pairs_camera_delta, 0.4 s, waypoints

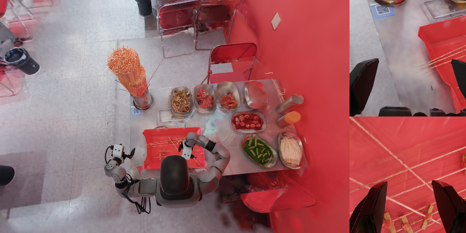R 56 226 1063, -24 62 75, -95 -29 -6, 47. L -278 182 982, 27 -51 81, 95 25 -16, 82. Camera 1161, -1 -35 -94

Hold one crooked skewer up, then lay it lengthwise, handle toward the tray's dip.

R: position x=-3 y=+23 z=-5 rotation rx=+5.9 ry=-7.1 rz=-41.2 grip=-15
